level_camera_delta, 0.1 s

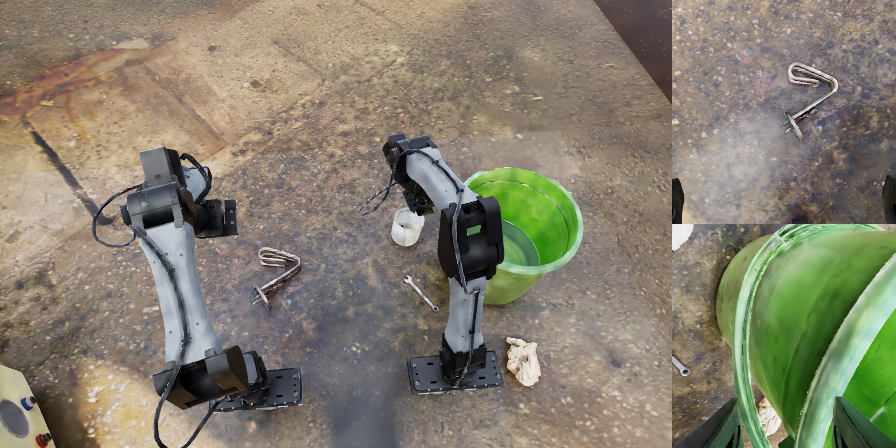R 243 845 561, 56 82 9, 79 -57 23, 45. L -271 678 411, -4 90 44, 99 0 10, 98. Camera 1161, -2 86 52, 100 2 0

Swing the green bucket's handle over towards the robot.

R485525507502505473499 L500500500
